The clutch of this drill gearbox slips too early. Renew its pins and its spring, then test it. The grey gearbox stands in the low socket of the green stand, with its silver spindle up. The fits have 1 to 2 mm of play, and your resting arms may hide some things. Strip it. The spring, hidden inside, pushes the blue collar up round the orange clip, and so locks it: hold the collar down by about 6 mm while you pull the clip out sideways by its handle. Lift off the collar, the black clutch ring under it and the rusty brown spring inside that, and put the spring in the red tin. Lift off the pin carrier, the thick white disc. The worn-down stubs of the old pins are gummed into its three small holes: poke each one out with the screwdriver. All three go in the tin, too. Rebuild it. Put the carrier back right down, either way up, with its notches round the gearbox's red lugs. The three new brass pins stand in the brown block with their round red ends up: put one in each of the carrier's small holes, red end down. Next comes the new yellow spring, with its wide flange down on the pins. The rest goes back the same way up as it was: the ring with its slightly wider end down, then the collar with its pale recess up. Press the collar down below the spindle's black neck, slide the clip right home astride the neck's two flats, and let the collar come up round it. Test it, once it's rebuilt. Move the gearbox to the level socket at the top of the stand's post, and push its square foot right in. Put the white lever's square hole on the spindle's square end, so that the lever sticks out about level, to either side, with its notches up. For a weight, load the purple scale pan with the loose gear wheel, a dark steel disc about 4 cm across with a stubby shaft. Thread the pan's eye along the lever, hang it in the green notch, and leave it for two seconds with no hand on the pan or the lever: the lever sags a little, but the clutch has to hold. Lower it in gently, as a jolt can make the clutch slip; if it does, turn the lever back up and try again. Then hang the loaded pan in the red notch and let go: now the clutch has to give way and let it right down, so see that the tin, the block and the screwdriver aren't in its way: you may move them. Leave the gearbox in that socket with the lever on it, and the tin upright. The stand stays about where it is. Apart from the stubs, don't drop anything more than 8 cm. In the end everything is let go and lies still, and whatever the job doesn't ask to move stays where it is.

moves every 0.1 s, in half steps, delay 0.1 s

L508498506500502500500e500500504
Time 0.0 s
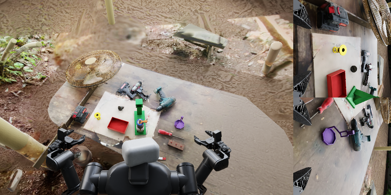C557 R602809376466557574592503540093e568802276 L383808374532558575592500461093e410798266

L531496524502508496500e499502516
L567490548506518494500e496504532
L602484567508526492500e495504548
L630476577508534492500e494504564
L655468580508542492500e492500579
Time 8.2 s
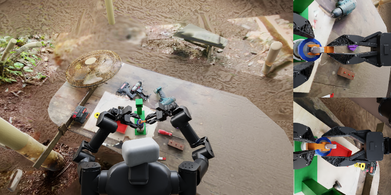C557 R502800393424564494492500600015e590777324 L495804392576564506507501400054e410787319

R530502504 L498506500
R526500503 L498504500
R524500503
R522500503 L498504498
R520502503
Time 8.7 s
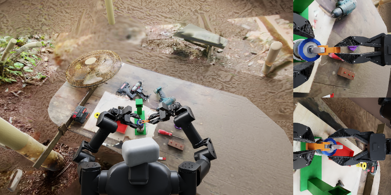C557 R507800393424564494492500600015e592776323 L494805392576564506507501400054e410787319

R518502503
R516502503
R512500501
R510498501
R510494501e514488499
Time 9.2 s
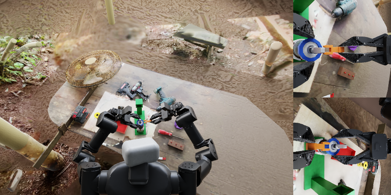C557 R511800393424564494492500600015e594775322 L494805392576564506507500400054e410787319

R510492501e514486501
R510494503
R506496502
R508494502
R508494502
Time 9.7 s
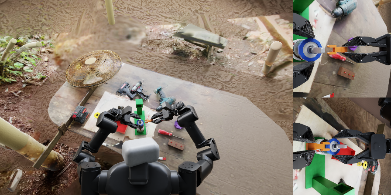C557 R512798393424564494492500600016e596773322 L494805392576564506507500400054e409787319

R508492504
R508492502
R510492503
R510492501
R508492502
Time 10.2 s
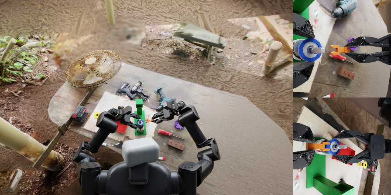C557 R514797393424564494492500600016e597773322 L494805392576564506507500400054e409787319

R504494502e510488501
R502496502e508490502
hold
hold
hold
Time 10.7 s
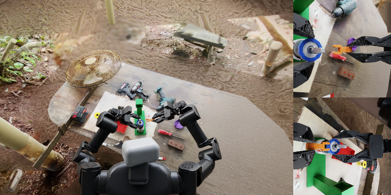C557 R515796394424564494492500600016e598771322 L494805392576564506507500400054e409787319

L500490500
L500482500
L500466502
L502456502
L502444502
L502436502
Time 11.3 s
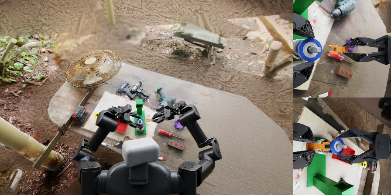C557 R515796394424564494492500600016e598771322 L494799392576565505508499400054e409784321

L502432504
L504434504
L504458502
L502480502
L502494500
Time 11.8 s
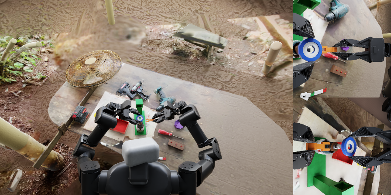C557 R515796394424564494492500600016e598771322 L494787392576565506508500400054e409780327

L502494500
L502494500
L502494500
L502494500
L502494500
L502496500
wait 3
L502496500e498500500
L504494494502500498490e488496497
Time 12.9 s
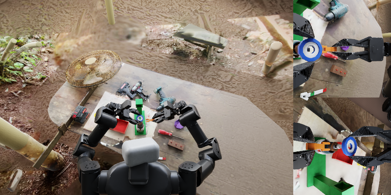C557 R515796394424564494492500600016e598771322 L494787392576564506507500400054e409779327

L503494486502500496490e475492491
L501496476504500498490e463488488
L500498468e457486484
L500502456502500500490e453482483
L499504450e451480481
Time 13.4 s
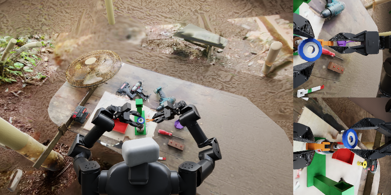C557 R515796394424564494492500600016e598771322 L496785386578562506507502400054e402777325

L495510446498500502490e453478479
L495516444e457478480
L491518450498500506490e463480482
L492516458498500506490e473484487
L495510474e484490493
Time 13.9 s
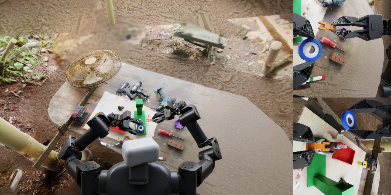C557 R515796394424564494492500600016e598771322 L496787372577563505506500400054e392772321

L495504490e494496496
L498502498
hold
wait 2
L504522506500498500490e502506496
L523574513500494500490e503518484
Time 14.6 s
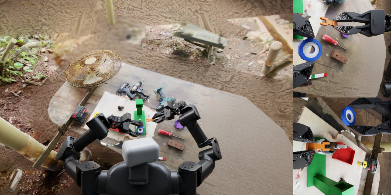C557 R515796394424564494492500600016e598771322 L496788370577564505506501400054e390772319

L540644508498490502490e506534468
L545696484494488502490e505542454
L543710452492488502490e503542446
L530688434492490502490e501534450
L519626441494496502490e500522464
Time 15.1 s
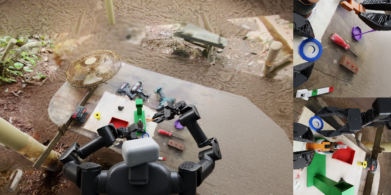C557 R515796394424564494492500600016e598771322 L506825369576563514517502401054e391779311

L504560468e501510484
L500516492
hold
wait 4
L498504500
L498508500
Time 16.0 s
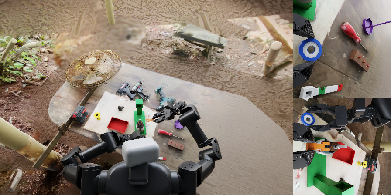C557 R515796394424564494492500600016e598771322 L507836364575564514518500402054e391781307

L500510500
L500510498
L502510498
L502510498
L502510498
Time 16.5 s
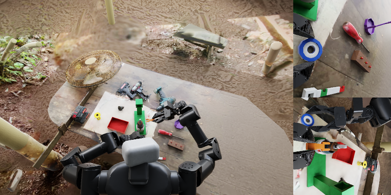C557 R515796394424564494492500600016e598771322 L507838364575564514518501402054e391782307

L500512498
L500500500500500500490
L500500500
hold
hold
L500502500500500500518
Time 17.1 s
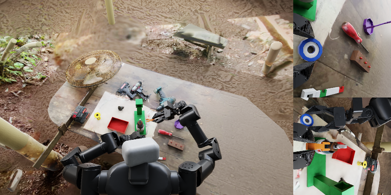C557 R515796394424564494492500600016e598771322 L508838364576564514518501402054e392782307

L500502500500500500518
L500500500500500500516
L502498498500500500507
L502498498
L502498498
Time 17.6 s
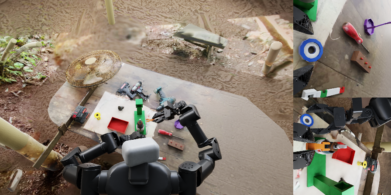C557 R515796394424564494492500600016e598771322 L507839365575564515518501402070e391782307

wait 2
L490458497
L480418495
L484434507
L494472508
hold
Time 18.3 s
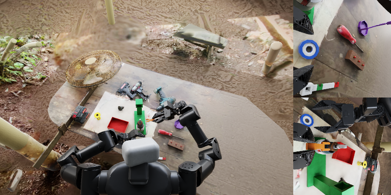C557 R515796394424564494492500600016e598772322 L505829364576564514518501402070e389779307

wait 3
R500512500500504502490e502508492
R500540500500516502490e504524470
R506572496498528502490e507540442
R513594489498536502490e510548421
R525600483498538500490e511546411
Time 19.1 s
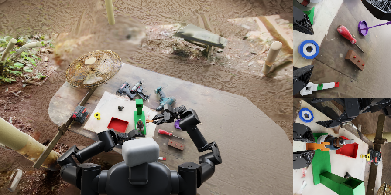C557 R516806395423564506507499600016e599776315 L505829364576564514518501402070e388779307

R529586476498532498490e510534419
R521556481498522498490e505520446
R509522489498508500490e503508476
R502504496
hold
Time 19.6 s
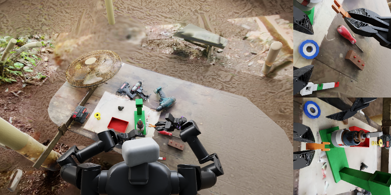C557 R520820392426564520526500596016e600783301 L505829364576564514518501402070e388779307

hold
hold
R494530502500508500490e487514489
R482590501500518500490e466540464
R475608489498520500490e458546456
R483568483494510500490e474526471
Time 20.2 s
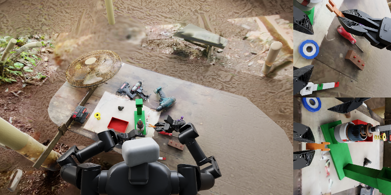C557 R519830393428564527534498594016e597786298 L505829364576564514518501402070e388779307

R494516492
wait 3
R498502500
R498506500
R498508500
R500512500
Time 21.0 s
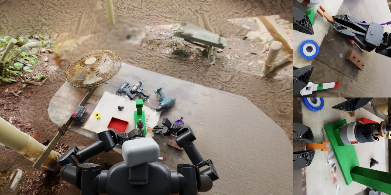C557 R517836392429565528537500593016e594789295 L505829364576564514518501402070e388779307

R498512498
R498512498
R498512498
R500512498
R500514498
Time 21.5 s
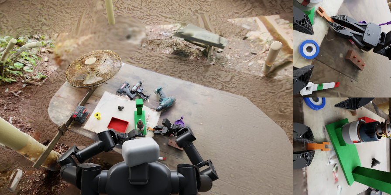C557 R517838392429565528537500593016e594790295 L505829364576564514518501402070e388779307

R500516496
R500500500500500500490
R500500500
hold
hold
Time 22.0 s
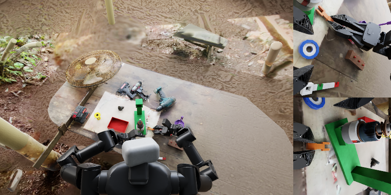C557 R517838392429564528537499593016e594790295 L505829364576564514518501402070e388779307

hold
R500502498500500500517
R500502498500500500517
R500502500500500500514
R500500500500500500506
hold
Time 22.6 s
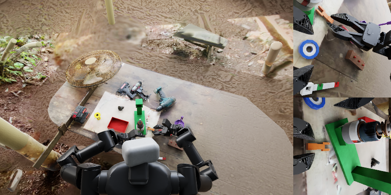C557 R517838392429564528537500593030e594789295 L505829364576564514518501402070e388779307

hold
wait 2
R510460495
R520422491
R516434499
R506476502
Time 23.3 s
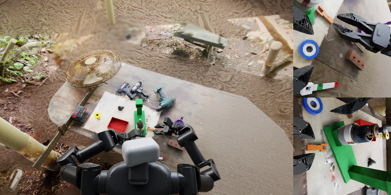C557 R519830391429564528537500593031e596788295 L505829364576564514518501402070e388778307

hold
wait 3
L484488507500502500500e488488501
L447450517498508500500e462456502
L407402529500512500500e434418502
L388368532504514500500e424396494
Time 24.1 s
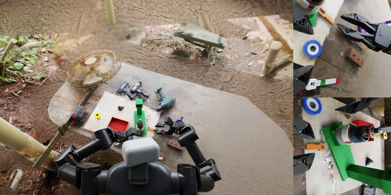C557 R520828391429564528537500593031e597787295 L498822364576564509513498401070e384773307

L395370520506514502500e433398486
L428408510506510502500e457428486
L470458506e484468493
L494490502
hold
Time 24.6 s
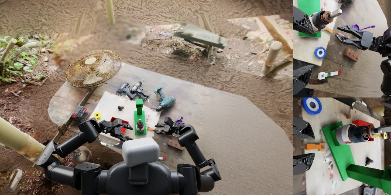C557 R520828391429564528537500593031e597787295 L481801367577564504505501400070e373756306

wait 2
L503502514e506508508
L511508549502500498500e526530529
L521518589e549550551
L532528604500502496500e572560566
L541534598498504498500e582556570
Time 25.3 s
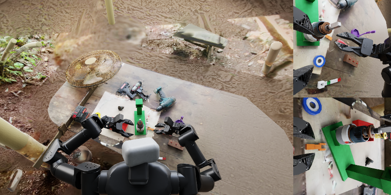C557 R520828391429564528537500593031e597787295 L483803379577563504504502400070e379762312

L542536576496506502500e578544562
L532524544496504502500e554526541
L517510519e523510517
L504504504
hold
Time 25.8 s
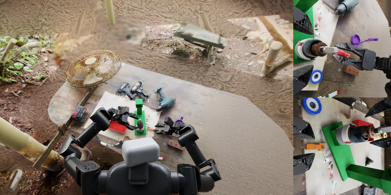C557 R520828391429564528537500593031e597787295 L490809392577564501501500400070e392770323

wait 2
L502504500500500500494
L506506502500500500494
L508508502500500500495
L508508500
L508506500
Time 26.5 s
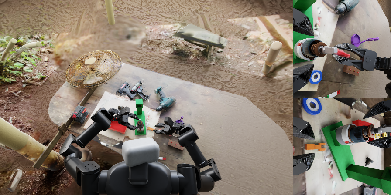C557 R520828391429564528537500593031e597787295 L491810392577564500501500400065e393771323

L508508500
L508508502
L508510502
L508508500
L508508500
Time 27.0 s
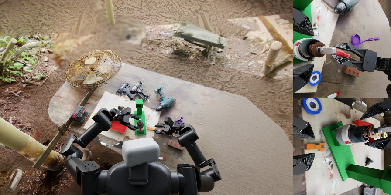C557 R520828391429564528537500593031e597787295 L493811392577564501501500400065e394771323

L508508500
L508506500
L504504500500500500460
L500504502500500500460
L500504502500500500460
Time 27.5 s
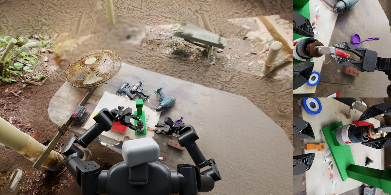C557 R520828391429564528537500593031e597787295 L494812392577564500501500400051e395772324

L500502500500500500460
L500502500500500500460
L500502500500500500460
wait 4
L500494500
L498484500
L500462500
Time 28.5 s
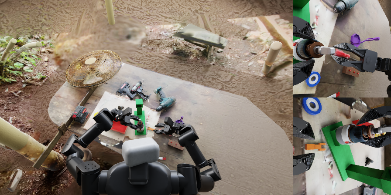C557 R520828391429564528537500593031e597787295 L494812392577564500501500400046e395772324

L500442502
L500428504
L498422504
L500418504
L498418504
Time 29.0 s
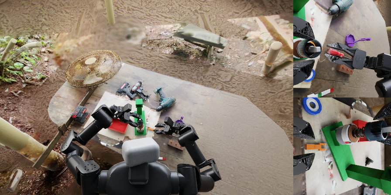C557 R520828391429564528537500593031e597787295 L494799392577564500501499400046e394767327

L500418502
L502418502
L498428472
L493436442
L494464458
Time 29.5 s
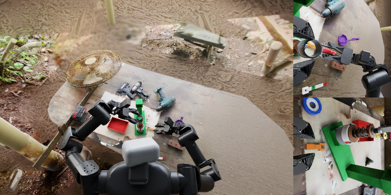C557 R520828391429564528537500593031e597787295 L494781388577564500501499400046e394762331

L497486488
hold
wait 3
L493510482e483500483
L485538439502498500490e451504447
L478560397e429502418
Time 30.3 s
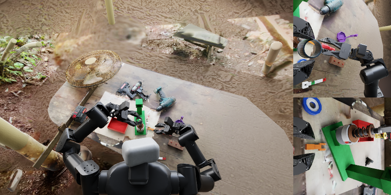C557 R520828391429564528537500593031e597787295 L493780382577564501501500400046e390761327

L481554401498500502490e440496427
L489526451e472496465
L497506488
hold
hold
